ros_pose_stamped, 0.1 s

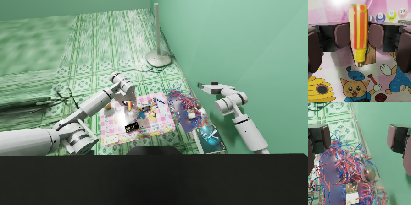R 715 -426 141, 74 0 -68, -2 -100 -2, 101. L 597 204 13, 17 1 -99, 1 -100 -1, 23. Base. Camera 64 -1 958, 51 0 -86, -1 -100 0
right_pose: {position: {x: 0.7153, y: -0.4262, z: 0.1412}, orientation: {x: -0.916, y: 0.011, z: -0.401, w: 0.004}}
right_gripper: {position: 0.1010}
left_pose: {position: {x: 0.5971, y: 0.2037, z: 0.0126}, orientation: {x: -0.996, y: -0.003, z: -0.086, w: 0.005}}
left_gripper: {position: 0.0234}
base: {forward: 0.0000, left: 0.0000, turn_left: 0.000}

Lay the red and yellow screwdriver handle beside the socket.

right_pose: {position: {x: 0.7152, y: -0.4263, z: 0.1412}, orientation: {x: -0.916, y: 0.011, z: -0.401, w: 0.004}}
left_pose: {position: {x: 0.5948, y: 0.2048, z: 0.0110}, orientation: {x: -0.996, y: -0.003, z: -0.084, w: 0.006}}
left_gripper: {position: 0.0229}
base: {forward: 0.0001, left: 0.0000, turn_left: 0.001}
